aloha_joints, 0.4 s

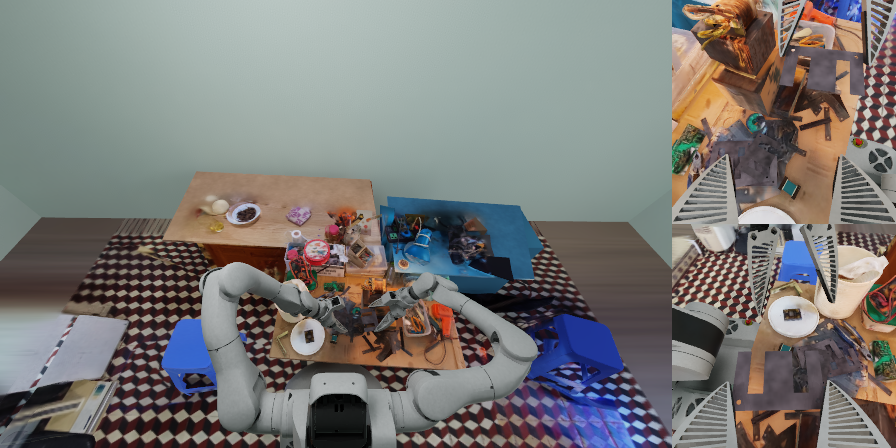R joints 63 -82 -134 -115 36 -7 60, 380 -181 272, -10 57 -82, 99 14 -2, 100. L joints -83 19 156 -131 -109 2 6, 388 -29 253, 17 -46 -87, -95 -31 -2, 113. Camera -69 18 1460, 65 -2 -76, -1 -100 2
[-1.442, 0.335, 2.714, -2.285, -1.896, 0.033, 0.096, 0.94, 1.107, -1.430, -2.340, -1.999, 0.625, -0.126, 1.051, 0.83]

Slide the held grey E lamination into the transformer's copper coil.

[-1.296, 0.350, 2.652, -2.314, -2.034, -0.014, 0.369, 0.95, 1.165, -1.459, -2.402, -1.842, 0.597, 0.040, 1.184, 0.80]
